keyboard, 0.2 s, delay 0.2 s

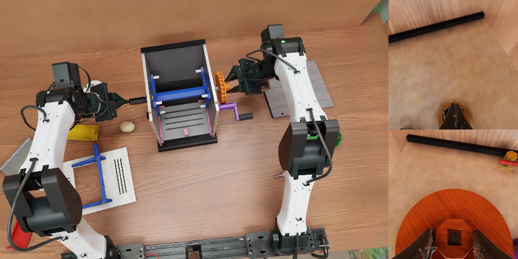R 101 781 420, -66 75 2, 17 18 -97, 28. L -218 783 367, 58 72 37, -16 -34 93, 0. Camera 947, -1 94 34, 100 1 0

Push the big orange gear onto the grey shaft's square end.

R> a7 s2 x6 L> a2 f1 w1 j1
